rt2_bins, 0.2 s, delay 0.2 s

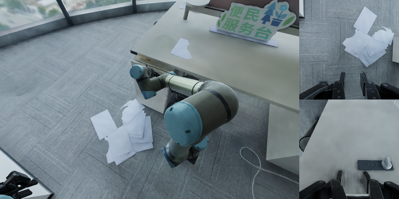R 462 -576 641, 7 -71 -71, 99 10 -1, 40. L 427 244 854, 3 -25 -97, 10 -96 26, 29. Camera 114 -1 1365, 30 -43 -85, -83 -56 0

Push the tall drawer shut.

0 128 126 128 128 128 128 138 128 128 128 128 128 128 169
